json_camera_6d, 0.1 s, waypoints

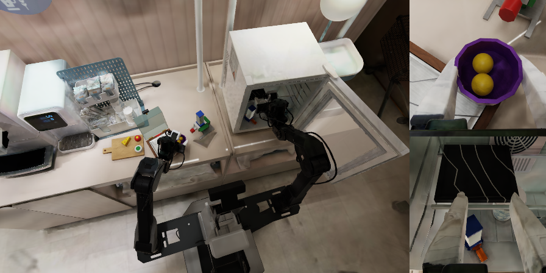R 283 -192 1064, -16 -66 73, 98 -17 7, 41. L -131 17 1159, 31 -44 84, 92 35 -16, 61. Camera 1136, 0 -43 -90
{"right": {"position": [0.283, -0.192, 1.064], "rotation": [-0.075, -0.729, -0.680, 0.984, -0.165, 0.069], "gripper": 0.041}, "left": {"position": [-0.131, 0.017, 1.159], "rotation": [0.228, -0.828, -0.512, 0.923, 0.351, -0.157], "gripper": 0.061}}

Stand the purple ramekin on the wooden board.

{"right": {"position": [0.283, -0.192, 1.064], "rotation": [-0.077, -0.731, -0.678, 0.982, -0.171, 0.074], "gripper": 0.040}, "left": {"position": [-0.253, 0.027, 1.150], "rotation": [0.204, -0.806, -0.555, 0.924, 0.346, -0.163], "gripper": 0.048}}
